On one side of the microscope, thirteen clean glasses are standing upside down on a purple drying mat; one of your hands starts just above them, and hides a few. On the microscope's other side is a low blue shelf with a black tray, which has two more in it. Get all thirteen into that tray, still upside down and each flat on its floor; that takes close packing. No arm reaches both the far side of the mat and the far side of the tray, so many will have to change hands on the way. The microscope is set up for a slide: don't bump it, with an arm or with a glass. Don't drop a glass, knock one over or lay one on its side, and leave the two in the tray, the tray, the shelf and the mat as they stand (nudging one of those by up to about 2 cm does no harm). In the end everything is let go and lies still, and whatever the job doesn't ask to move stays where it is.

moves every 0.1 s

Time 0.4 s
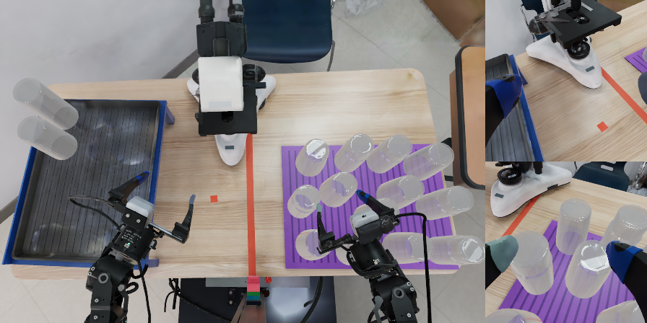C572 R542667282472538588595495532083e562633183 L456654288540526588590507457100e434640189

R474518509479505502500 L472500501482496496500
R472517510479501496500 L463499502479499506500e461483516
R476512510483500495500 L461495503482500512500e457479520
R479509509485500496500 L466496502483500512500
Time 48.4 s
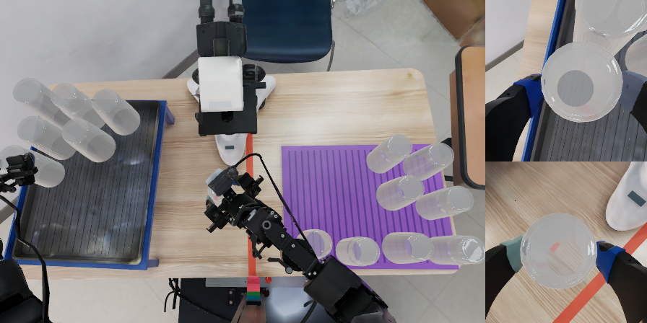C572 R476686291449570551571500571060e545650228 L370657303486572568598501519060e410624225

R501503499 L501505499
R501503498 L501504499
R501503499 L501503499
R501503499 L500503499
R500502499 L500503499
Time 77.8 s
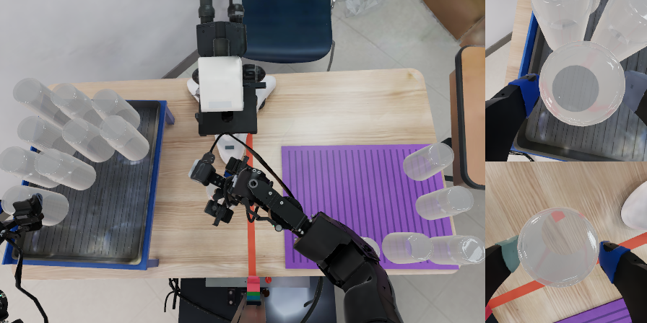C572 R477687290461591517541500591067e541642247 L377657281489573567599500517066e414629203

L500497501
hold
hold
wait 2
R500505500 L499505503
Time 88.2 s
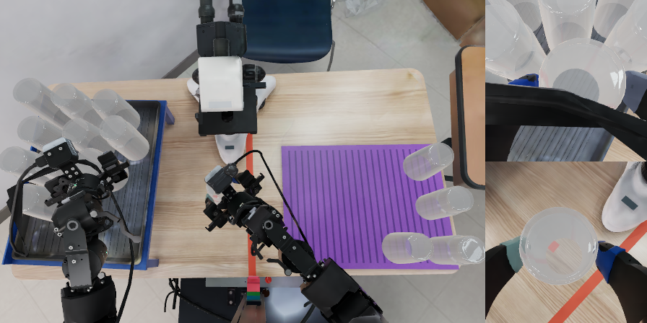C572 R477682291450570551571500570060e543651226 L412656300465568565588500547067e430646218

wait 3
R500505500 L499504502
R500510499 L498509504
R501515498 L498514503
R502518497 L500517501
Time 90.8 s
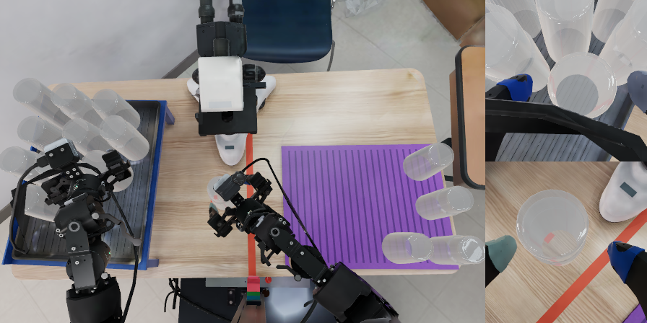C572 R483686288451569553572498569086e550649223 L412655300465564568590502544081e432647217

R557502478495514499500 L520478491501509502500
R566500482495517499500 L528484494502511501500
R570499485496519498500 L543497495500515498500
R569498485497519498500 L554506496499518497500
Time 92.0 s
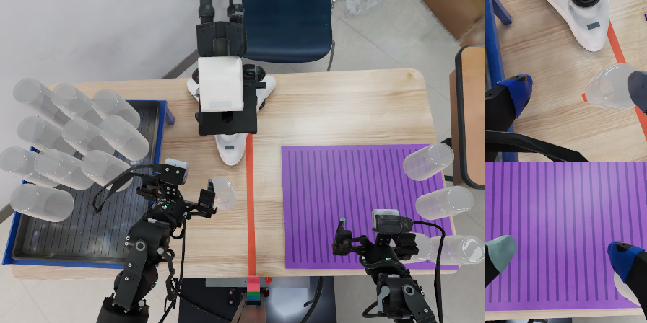C572 R563681269505574567600501493086e575621186 L467670294520568570596501471081e437649210

R565492475502517498500 L539525491494516501500
R563492473503517499500 L532519493496513500500
R554494475502514499500 L520513495498508500500
R544495478502511499500 L514511495498505500500
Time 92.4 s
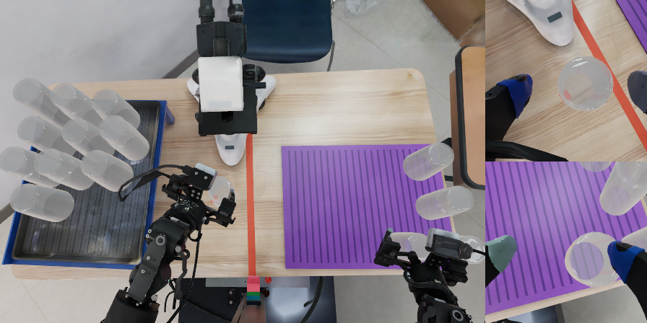C572 R585678261519570568596501473086e571615177 L477676292530571564590501457081e438650211

R529497486501506499500e487502490 L507507497498503501500
R519499489500504499500e488505493 L504505497
R508500495 L502503497
R503499499 L501504496
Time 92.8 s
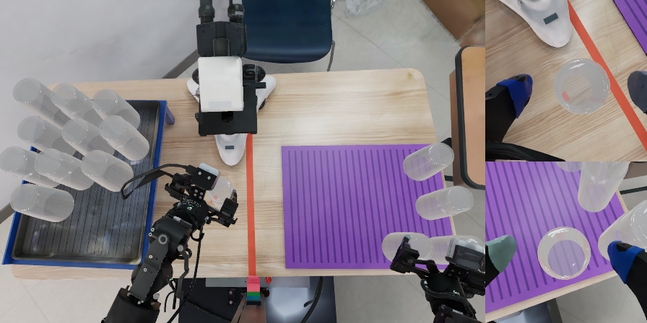C572 R592677258523570568594500467086e567615174 L478676292531571564589501455081e438650212

R500500499 L501504497
L501503498
R499501499 L501502498
L501501498
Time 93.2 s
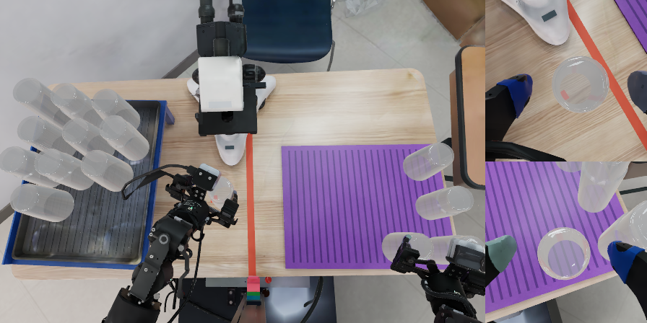C572 R592677258523570568594500467086e567615174 L479677292531572563589501455081e438650212

hold
hold
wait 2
R501509500 L501506500
R501518500 L501512500
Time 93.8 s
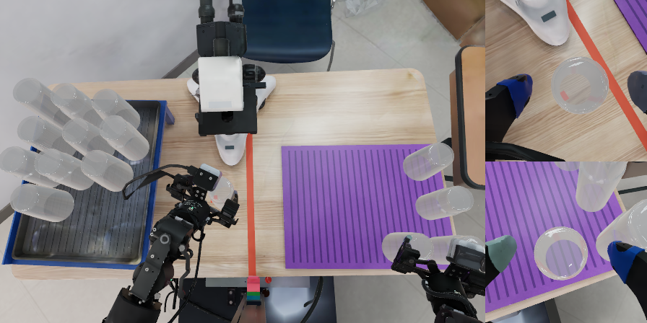C572 R592679257524570567594500467086e567616175 L479677292531571563589501455081e439650212

R500529500 L501521500
R500535501 L500527499
R500528501 L499523498
R499519500 L499516498
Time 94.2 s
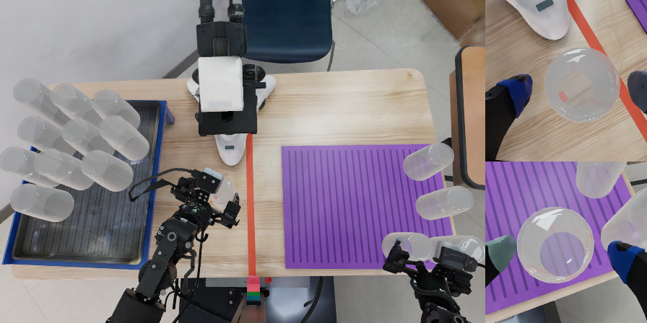C572 R593690257524570567594500467086e567622178 L479685292531571563589501455081e439650211

R499508501 L500507500
R499503501 L500503499
hold
hold
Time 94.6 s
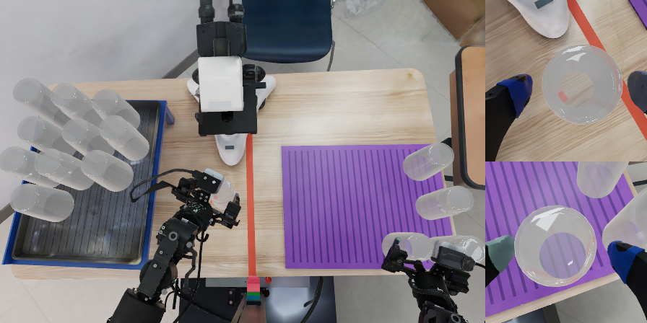C572 R592691257524570567594500467086e567623179 L479686292531572563589501455081e440650211

hold
hold
R500500501500500500464 L499501500500500500464
R500499501500500500464 L499500500500500500464
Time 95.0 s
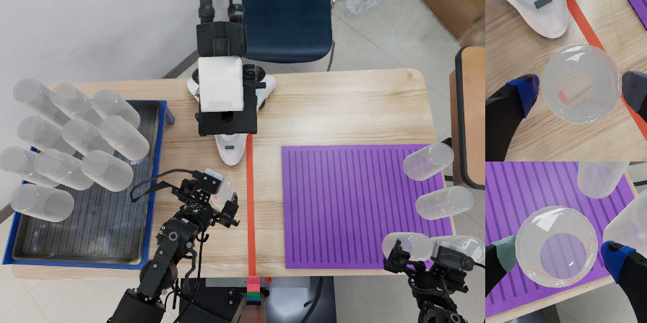C572 R592691257524570567594500467070e567623179 L479686292532571563589501454065e440650211

R500499500500500500477 L499500500500499500476
R501500499500500500485 L500500500500499500486
R499495500500498500485 L499493499500502500486
R496489502500497500485 L498486498500504500486
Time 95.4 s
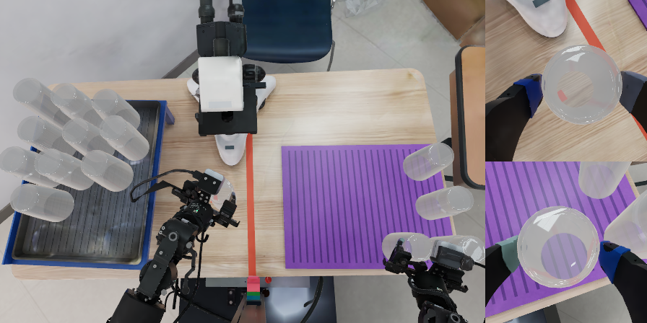C572 R592691257523571567595500468067e567622179 L479686291532573561588500453060e438650211

R481482508500492500490 L487470494501507500490
R469476516501489499490 L476455493502509499490
R452481524502485500490 L464442494505509500490
R443489526502483500490 L461440491505509500490
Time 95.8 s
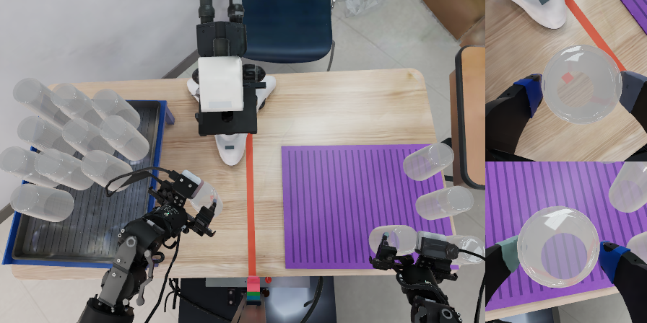C572 R579685262512571569599500483067e569620179 L469672285540574554582498442060e428644208

R437497524501481501490 L459440490504506501490
R436496527502481501490 L460441490504502501490
R438496526502482500490 L454449493504494501490
R437495526503482500490 L449460494503488501490
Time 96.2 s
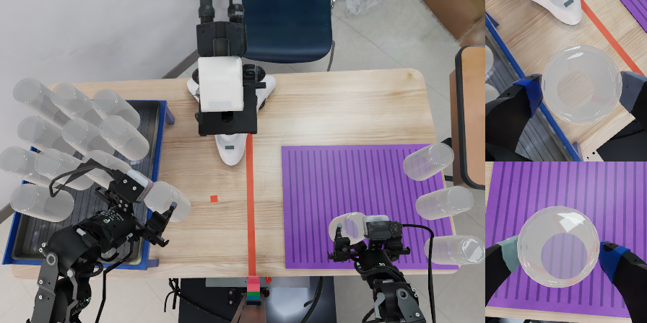C572 R553687270494572569600500509067e571626186 L451652281539573556583498444060e418634203

R436494524503482501490 L439475493503482501490
R436494523502482501490 L434484492503478501490
R436494522502483501490 L429494489501475500490e510497475
R435493522503483502490 L430499487501476500490e508495478
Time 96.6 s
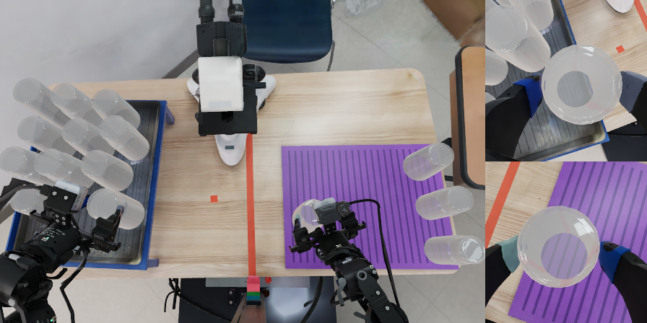C572 R529686277478572566595500533067e569637197 L425648276520573565595501470060e420632194

R435494522503483502490 L431502484502476500490
R435494521502483502490 L432504480502476499490
R434494520502483502490 L434500478502476499490
R434494520502484501490 L434497476502476500490e501494491
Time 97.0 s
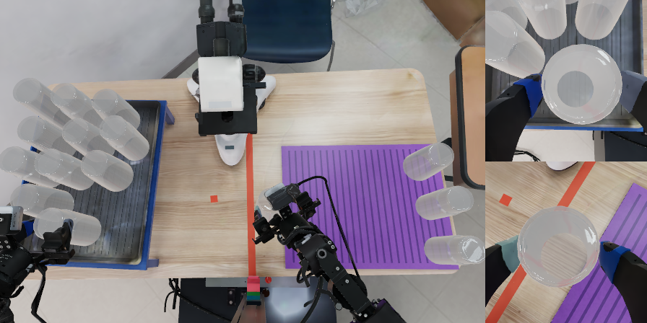C572 R505686284462572559585500553067e559646210 L398650267498573568600500503060e424632189

R437495519502486501490 L434495480502478500490e494490496
R439495518502487501490 L433495483501480500490
R450497515501489501490 L443498493502485501490
R459499512501491501490 L453500501503490501490
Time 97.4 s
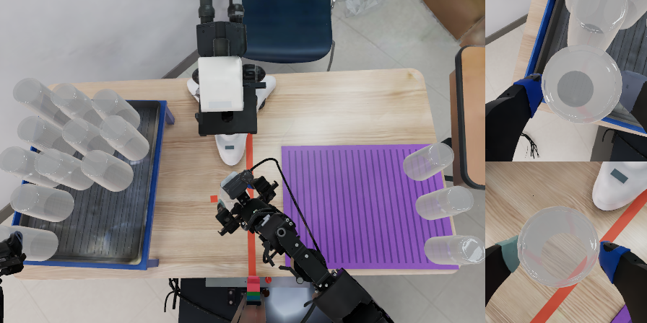C572 R483686289453571551574501567067e547651222 L374651260481574564596501527060e420629189

R474501508501494501490 L470502504503495500490
R482500506501497501490 L481500505503497500490
R490498504 L492499505
R494495504e501499506 L497495506e497495500
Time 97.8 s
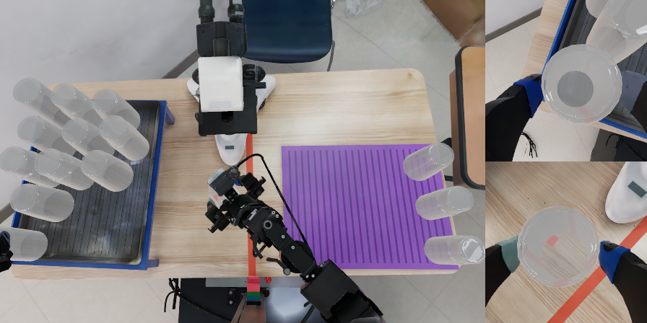C572 R478688290451572549572501570067e543651226 L368653260479574564595500531060e418628192

R497494503e503499505 L499494506e497495499
R498494504 L499494505
R499495504 L499495503
R499495504 L499494504
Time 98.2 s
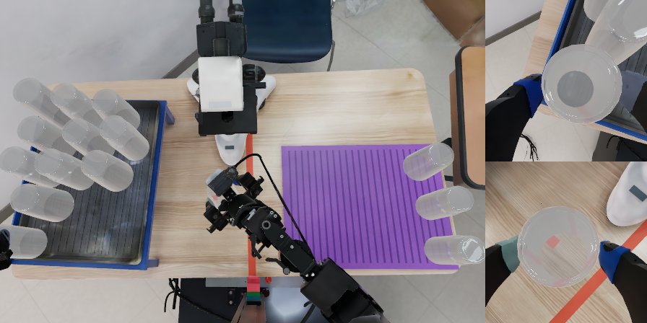C572 R477687290450571550571500570067e543651227 L368653261479574564595500530060e417627192

R499496502 L499496503
R499497501 L499497502
hold
hold
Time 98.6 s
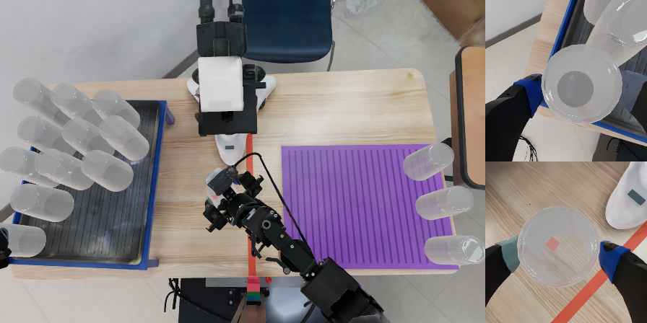C572 R477686291450571550571500570067e543651227 L368652262479573565595500530060e417627192

hold
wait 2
R500505500 L501503504
R500510499 L501507507
R501515498 L501514506
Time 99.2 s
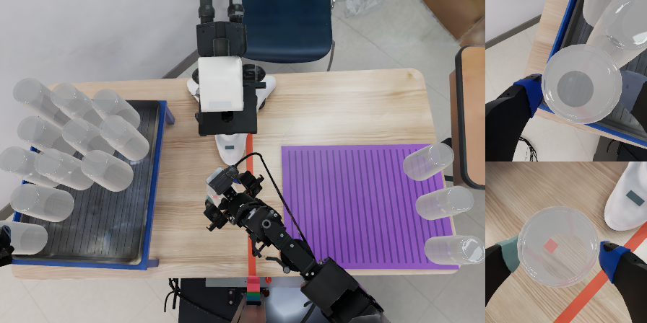C572 R477688292450569551572500570067e543651227 L368653263479572566595501530060e417627192

R501517498 L501516504
R501515497 L501514501
R501511496e505499504 L502510499
R500506496e505498504 L501505499e500497497
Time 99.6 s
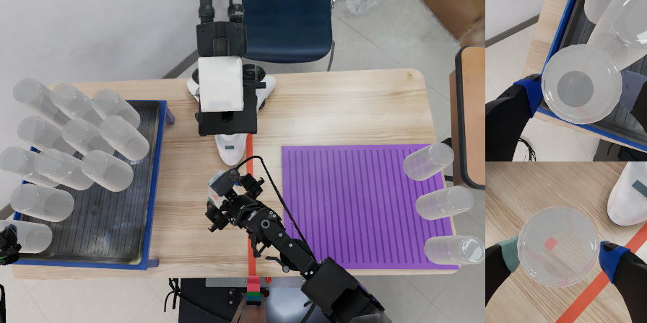C572 R477692291450570550571501570067e543651227 L368657264479572566595500531060e417628193

R500503499 L501503500e499496497
R501502500 L501502500
L501503499
L501502500
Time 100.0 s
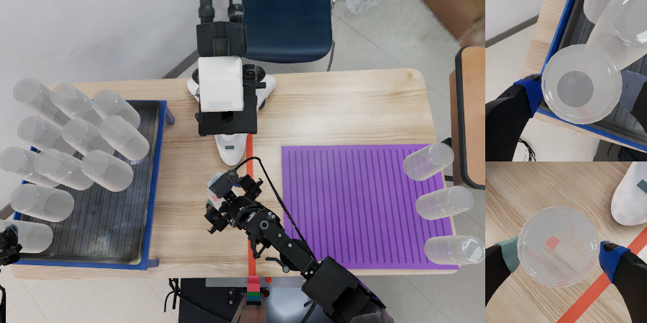C572 R476692290449570550571501571067e544650228 L368658264479572566595500530060e417627192

hold
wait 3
R500500500500500500517 L500500500500500500527
R500500500500500500517 L500500500500500500527
R506500494501496497513 L500495500498502503520
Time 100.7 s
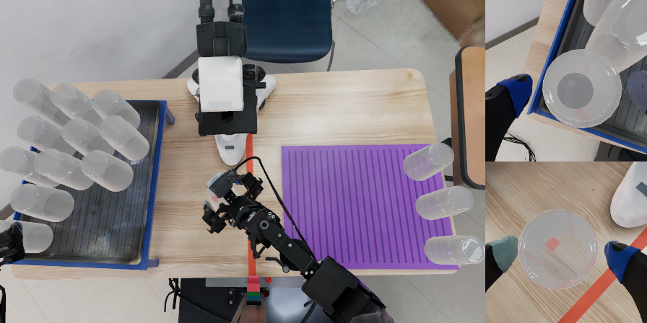C572 R476691291449569551571500571081e545650227 L368657264479572566595501530083e417626192

R512501488502492495500 L499490501498504505500
R531499483499494496500 L507478508500505505500
R547498480495498497500 L514472512501505504500
R564499487493505497500 L531479518503508501500
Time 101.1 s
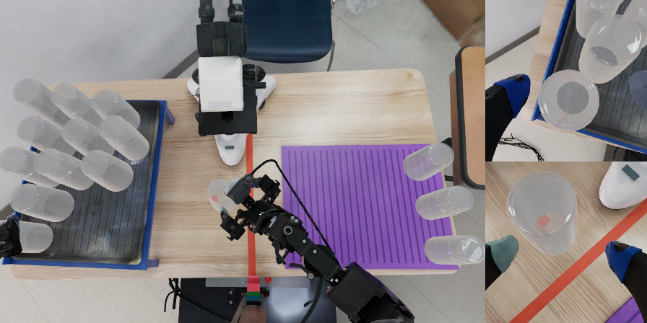C572 R489689287449571548567498574082e556647224 L372648269479569569597506524085e416626192

R572497497494509497500 L543489519503510498500
R576496503495511496500 L556505518502512497500e507504492
R576496504495511495500 L562516517501513497500
R575495504495512495500 L566525514499515497500
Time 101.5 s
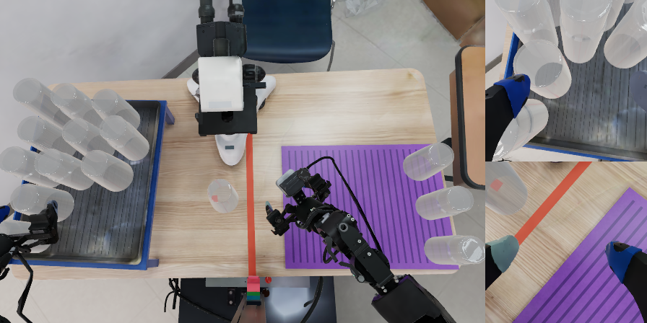C572 R518687289459576550578501563082e571639218 L393649277493567574600502507085e418627191

R575495503496513495500 L565527512499514498500
R575494501496514496500 L565529510499513499500
R575494500496515497500 L566528510499514499500
R576493500496516497500 L566526510499514499500
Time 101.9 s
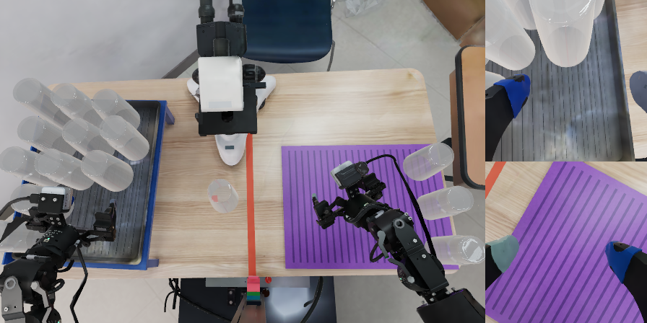C572 R547683290471579554589501546082e581628213 L418661281507568573599501489085e421630190

R576493499496518497500 L566525511499513499500
R576492499497519497500e510479488 L567524510499513499500
R576491498498520498500e507483489 L567523509499513499500
R575490496500521499500 L567523509499512499500
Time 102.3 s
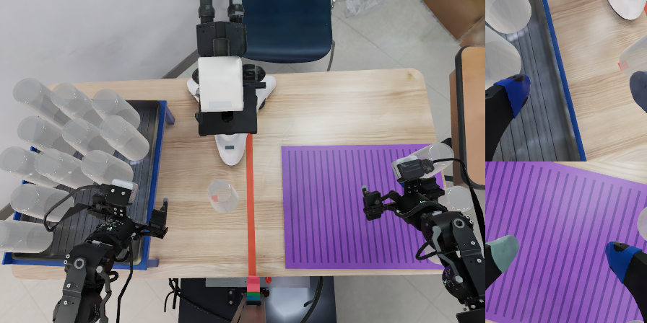C572 R572680291485581557597501524082e585621209 L440669285518569570597501474085e422635195

R575489494501521499500 L568522510499512499500
R574492489502521499500 L566520510498511499500
R573494486503522498500 L563520510497509500500
R561500484504520499500 L553517508498507500500
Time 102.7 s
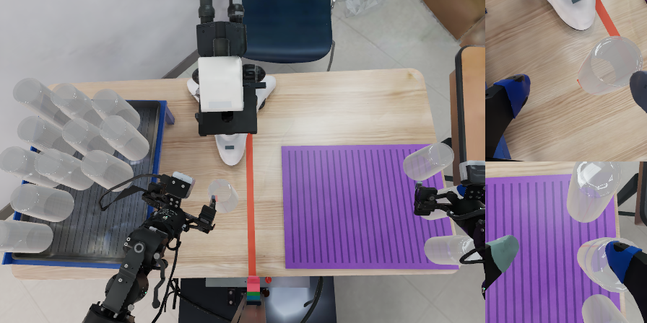C572 R604675289507577563600498491082e586617205 L468678290529570565591501458085e430645206

R550503484504518500500 L545514506498506499500
R532507486502513501500 L528510504498504500500
R521507489501509501500 L519507502498503500500
R509504494501504501500 L507504501
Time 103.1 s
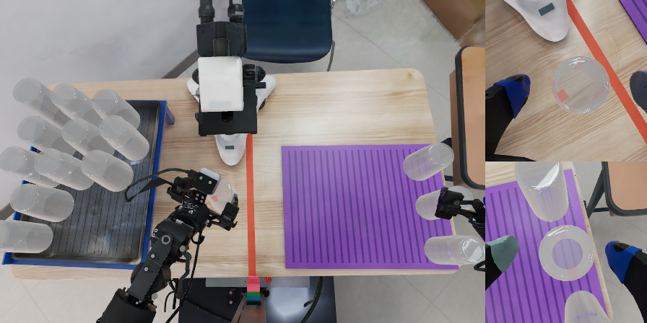C572 R616676285517575564597499476082e585619204 L479681291532571563589500454085e435649211

R504502496 L503503499
R501502498
R500502498
R499502498
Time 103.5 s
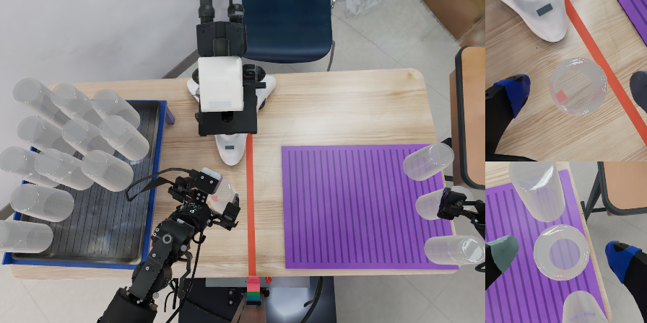C572 R616676284517574565597500475082e585619204 L479681291532571562589500454085e436649212

R499502498
R499502498
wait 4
R500506499 L500506500
R500512498 L500513500
R500521497 L500522500
R500525499 L500527499
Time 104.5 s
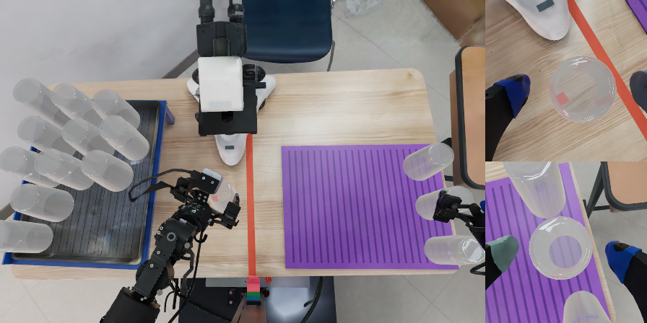C572 R616682283517574565597501474082e584621204 L479687292532570563589501454085e437649212

R501521500 L500523498
R501513500 L500515498
R501504501 L500505500
hold
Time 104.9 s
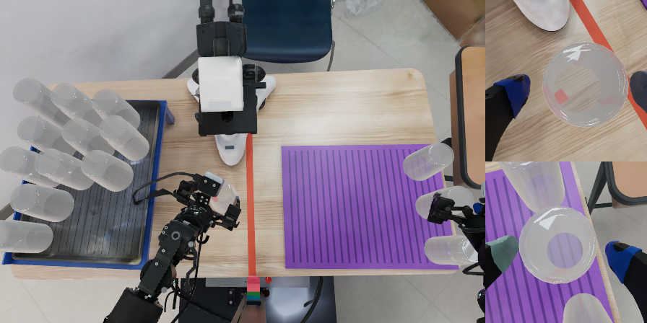C572 R616686283517575564597501474082e583624206 L479692292532571562589500454085e438650211

hold
hold
R501500501500500499463 L500500500500500500464
R501500501500500499463 L500500500500500500464
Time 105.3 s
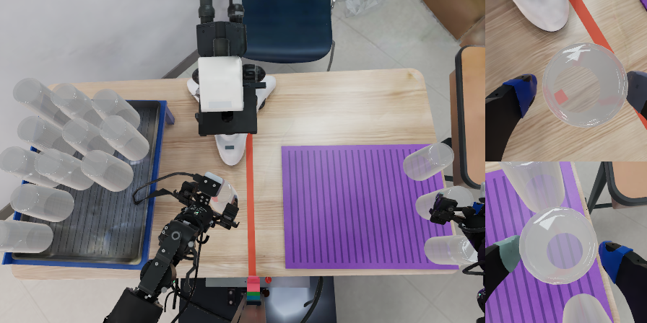C572 R616686283517575564597500474065e583624206 L479692292532571562589500454070e438650211

R500500500500500500476 L500500500500500500477
R500500500500500500487 L499499500500500500485
R497493501500498500487 L499495500500500500485
R494487502500496500487 L499491500500500500485
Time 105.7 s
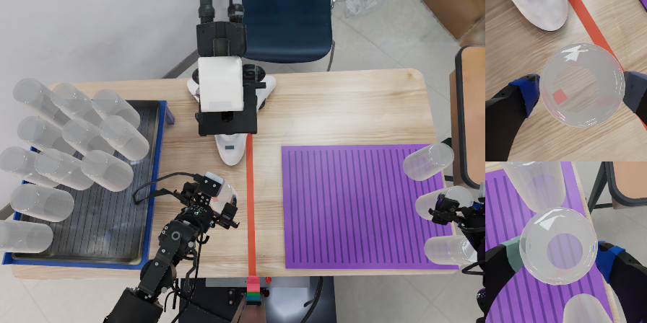C572 R615686283516575564597500476060e583623206 L479692291532572561589500454066e437649211

R473482508500490500490 L494480500
R457476515501486499490 L489468502502502499490
R438481518502483500490 L479455504503501500490
R431488516502483500490 L474448504504500500490
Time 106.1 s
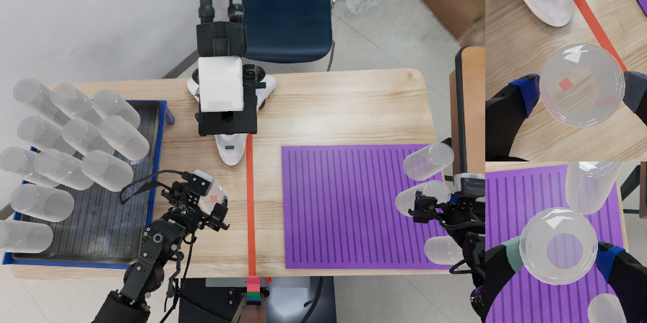C572 R597681287504576565600500493060e584621203 L473682289532574559588499453066e432647210

R425496511501483500490 L471446503504499500490
R424499509501484500490 L469447502504499500490
R423498508501484501490 L467448501504498500490
R424494510502484501490 L464449499503496500490
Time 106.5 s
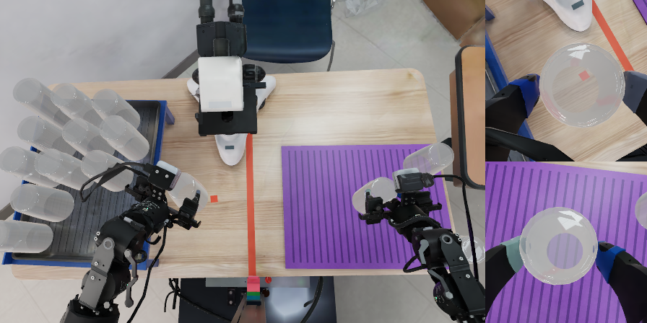C572 R569682288491577563599500515060e583624204 L460663289531574560590498456066e424642209

R424493508503484501490 L461457497503493501490
R423494506502484502490 L458464497504490502490
R423494505502484502490 L453477494503485501490
R424493506503484501490 L448486492502481501490
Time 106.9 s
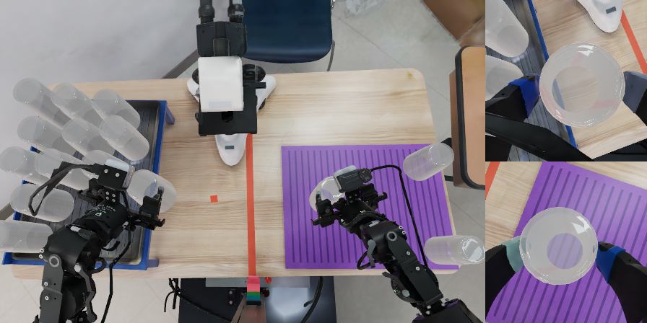C572 R540682289477577559593500536060e578632211 L442652287519573566596501471066e420637205

R423493506502484502490 L446494488501478500490
R423493506502485502490 L447498485501476499490e508497474
R424492506502485502490 L446502484501473500490e510498476
R424493505502485502490 L446504484501471501490
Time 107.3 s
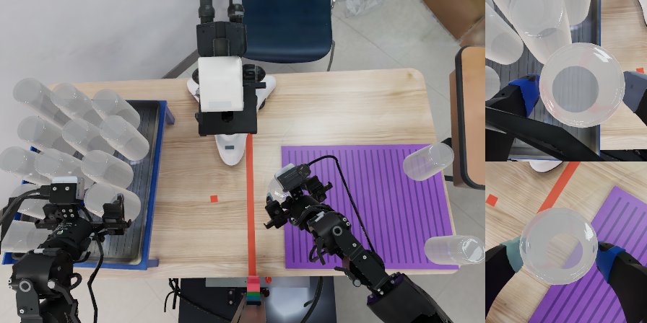C572 R511682290465577554584501555060e566642221 L421653280496573568600501505066e423636196

R426495504502486501490e456521528 L451506491501473500490
R427496503501487501490e453517526 L454504499502475500490
R437498502501489502490 L463502505502480500490
R448499502501491502490 L471500508503485501490
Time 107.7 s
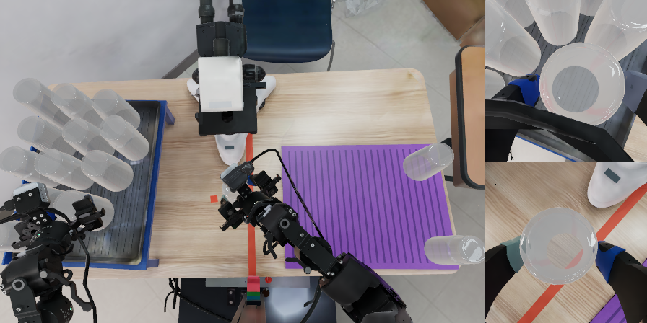C572 R485682290456576547574501568060e551648230 L404656278475574563593500537066e425638196

R467501503501495500490 L481498508502491501490
R477499503501497501490 L487497506502494501490
R489498503 L494496505502498501490
R495496503 L497496504
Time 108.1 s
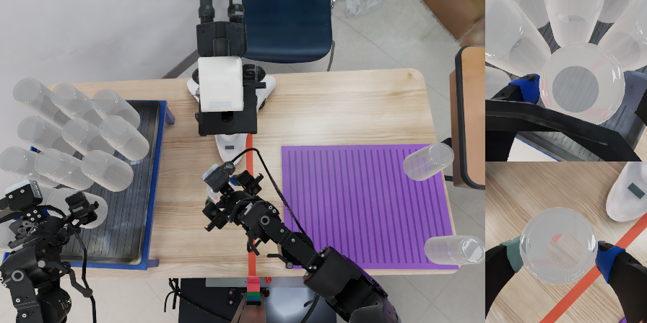C572 R477683290454577545571502570060e545649233 L400658279471574561590500544066e424638198

R498495503 L498495504
R498495503 L499494504
R498495503 L499494504
R498495503 L499494504
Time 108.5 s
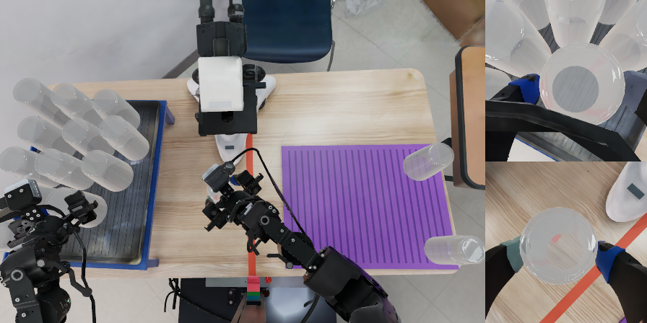C572 R477683290454577545571501570060e545649233 L400657280470574561590500544066e424638198

R498496503 L499495503
R499497502 L500497501
R499498501
hold
